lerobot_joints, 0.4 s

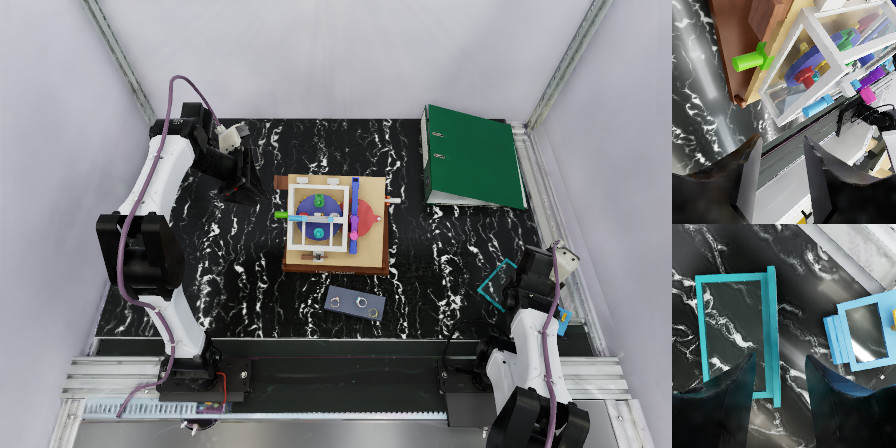R joints -21 44 16 -21 19 20, 179 -418 53, 47 -52 -71, -74 -67 1, 40. L joints -1 106 97 -70 38 -7, 347 190 204, 15 -63 -77, -2 -78 63, 36. Camera -178 10 968, 51 1 -86, 0 -100 -1
{"right_j1.pos": -20.6, "right_j2.pos": 44.0, "right_j3.pos": 15.9, "right_j4.pos": -21.3, "right_j5.pos": 18.6, "right_j6.pos": 19.9, "right_grip.pos": 47, "left_j1.pos": -1.5, "left_j2.pos": 105.8, "left_j3.pos": 97.1, "left_j4.pos": -69.8, "left_j5.pos": 38.3, "left_j6.pos": -7.4, "left_grip.pos": 41}

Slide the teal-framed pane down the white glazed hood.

{"right_j1.pos": -21.9, "right_j2.pos": 49.5, "right_j3.pos": 13.7, "right_j4.pos": -12.5, "right_j5.pos": 16.8, "right_j6.pos": 18.0, "right_grip.pos": 46, "left_j1.pos": -1.5, "left_j2.pos": 105.8, "left_j3.pos": 97.1, "left_j4.pos": -69.8, "left_j5.pos": 38.3, "left_j6.pos": -7.4, "left_grip.pos": 42}
